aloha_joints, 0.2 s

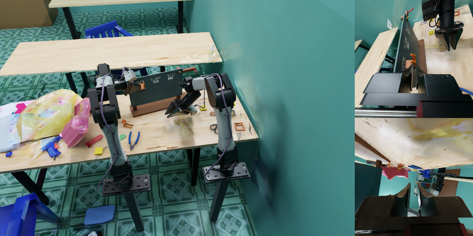R joints 14 116 79 -47 -42 84, 337 -2 92, -8 67 -74, -93 -31 -17, 19. L joints 8 106 83 -31 73 77, 444 137 212, 30 -92 -23, -90 -19 -40, 6. Camera -539 74 974, 69 -10 -72, -14 -99 0
[0.137, 1.848, 1.449, -0.542, 1.272, 1.338, 0.07, 0.245, 2.021, 1.378, -0.821, -0.731, 1.472, 0.22]

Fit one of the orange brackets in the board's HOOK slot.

[0.140, 1.806, 1.390, -0.414, 1.262, 1.375, 0.00, 0.245, 2.021, 1.378, -0.821, -0.731, 1.472, 0.23]
